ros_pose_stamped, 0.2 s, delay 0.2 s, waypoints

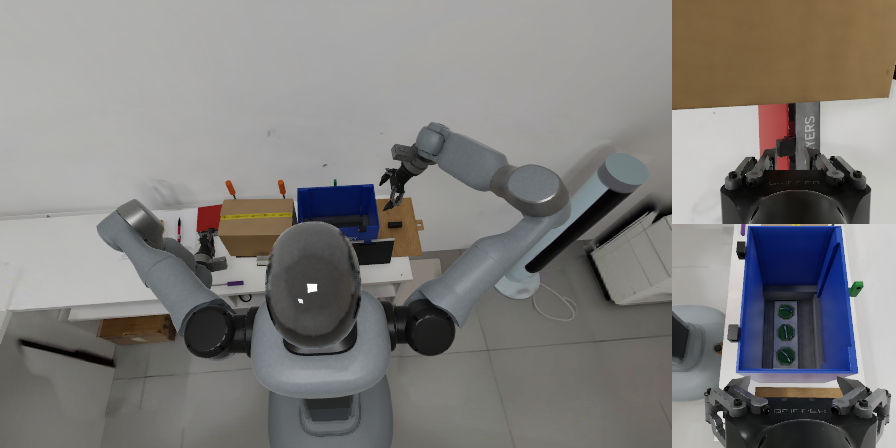R 495 -208 302, -1 41 -91, 100 2 0, 101. L 507 442 70, 85 10 -52, -51 -6 -86, 33. Camera -182 -24 1323, 49 -2 -87, -4 -100 0
right_pose: {position: {x: 0.4945, y: -0.2077, z: 0.3021}, orientation: {x: -0.684, y: -0.699, z: -0.146, w: 0.148}}
right_gripper: {position: 0.1009}
left_pose: {position: {x: 0.5074, y: 0.4425, z: 0.0701}, orientation: {x: -0.650, y: 0.580, z: -0.326, w: 0.367}}
left_gripper: {position: 0.0328}

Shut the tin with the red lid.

right_pose: {position: {x: 0.4950, y: -0.2072, z: 0.3030}, orientation: {x: -0.684, y: -0.699, z: -0.147, w: 0.149}}
right_gripper: {position: 0.1017}
left_pose: {position: {x: 0.5073, y: 0.4434, z: 0.0660}, orientation: {x: -0.645, y: 0.576, z: -0.333, w: 0.376}}
left_gripper: {position: 0.0337}
